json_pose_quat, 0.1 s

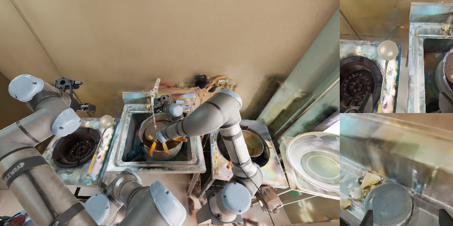R 695 22 95, 70 36 -62, 46 -89 0, 87. L 376 375 428, 48 2 -88, 1 -100 -2, 88. Camera -112 -6 951, 65 -4 -76, -7 -100 -1
{"right": {"position": [0.695, 0.022, 0.095], "rotation": [0.104, -0.874, -0.211, -0.425], "gripper": 0.087}, "left": {"position": [0.376, 0.375, 0.428], "rotation": [0.013, -0.969, 0.000, -0.245], "gripper": 0.088}}

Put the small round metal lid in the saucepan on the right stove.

{"right": {"position": [0.696, 0.043, 0.084], "rotation": [0.102, -0.875, -0.207, -0.426]}}
